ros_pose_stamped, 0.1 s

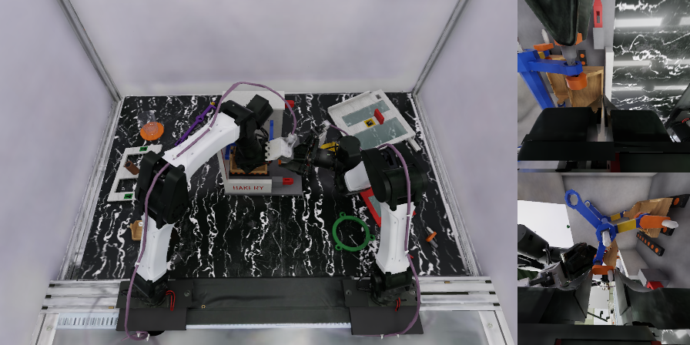R 362 -54 132, 30 95 -1, 1 -1 -100, 40. L 334 50 124, -1 -27 -96, -100 2 1, 3. Camera -183 11 959, 52 1 -86, 0 -100 -1
right_pose: {position: {x: 0.3623, y: -0.0538, z: 0.1320}, orientation: {x: -0.703, y: 0.104, z: -0.112, w: 0.695}}
right_gripper: {position: 0.0397}
left_pose: {position: {x: 0.3341, y: 0.0500, z: 0.1238}, orientation: {x: 0.693, y: -0.708, z: 0.093, w: 0.100}}
left_gripper: {position: 0.0027}

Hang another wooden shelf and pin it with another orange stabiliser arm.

right_pose: {position: {x: 0.3633, y: -0.0488, z: 0.1311}, orientation: {x: -0.703, y: 0.106, z: -0.113, w: 0.694}}
right_gripper: {position: 0.0000}
left_gripper: {position: 0.0000}
